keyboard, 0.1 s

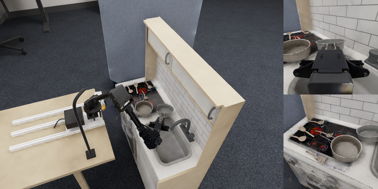R 98 813 622, 31 9 95, 95 0 -31, 21. Camera 864, 0 71 71, 100 0 0

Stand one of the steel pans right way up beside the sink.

> x5
